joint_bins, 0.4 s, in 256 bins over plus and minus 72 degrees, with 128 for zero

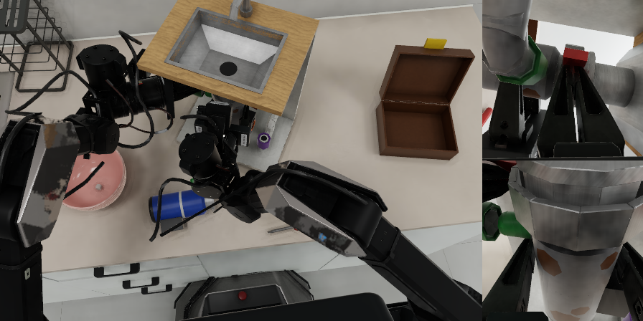R joints 51 151 -86 -50 -69 12, 457 -14 147, 94 -33 -7, -33 -95 0, 56. L joints -19 137 -83 -37 -56 -81, 474 34 199, 23 -96 -15, 15 -12 98, 0. Camera 54 20 763, 41 -6 -91, -14 -99 0

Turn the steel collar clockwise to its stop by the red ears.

128 128 128 128 128 128 109 127 131 121 132 129 128 0
